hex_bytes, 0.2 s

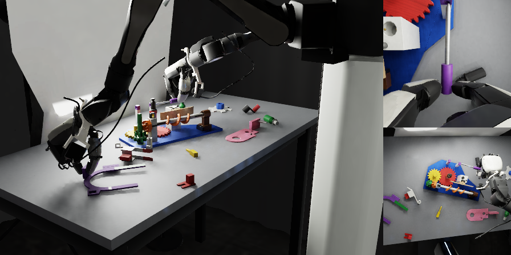R -51 401 1575, -14 99 -10, -59 0 81, 12, tips -13 -91 78, -13 -52 82, -23 -74 14, -41 -74 7, -58 -73 -5. L -275 467 1072, 23 96 16, -94 18 29, 10, tips 14 -89 75, 14 -53 75, 18 -72 14, 35 -73 4, 53 -71 -3. Camera 492, 0 31 95, 100 0 0

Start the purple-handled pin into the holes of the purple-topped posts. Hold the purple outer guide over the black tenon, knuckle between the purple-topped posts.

82E7FC8148007F57FDFFF800800800800800800800800800800800800800800800800800800800800800FFF800800800800800800800800800800800800800800800
